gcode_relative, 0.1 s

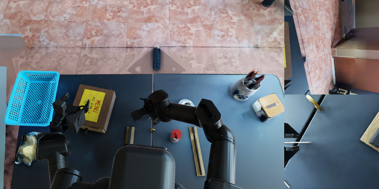R 449 -39 28, 0 -1 -100, 83 56 0, 14. L 458 341 227, 93 -22 -28, -23 -97 0, 105. Camera 40 -1 1257, 40 2 -92, 8 -100 1

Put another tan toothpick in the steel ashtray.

T1 G91 G1 X-0.1 Y0.1 Z-2.1 A0.0 B0.0 C0.0 S15.0
